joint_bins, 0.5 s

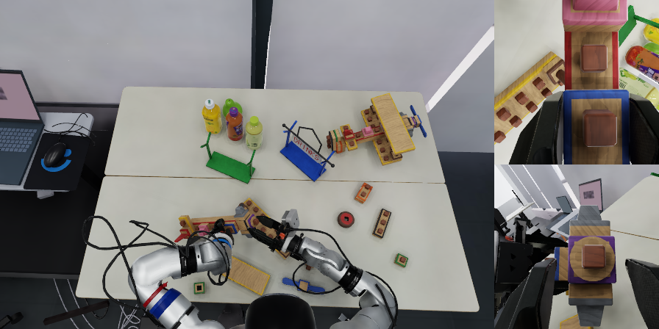R joints -40 -41 46 -16 81 8 6, 288 44 186, 46 89 -1, 75 -40 -52, 49. L joints -101 70 -89 -37 77 -64 -52, 294 136 141, 70 4 -71, 66 36 66, 31. Camera 41 49 1048, 44 2 -90, 2 -100 -2

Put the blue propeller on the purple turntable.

139 94 126 98 131 139 129 156 128 127 128 128 128 128 128 52
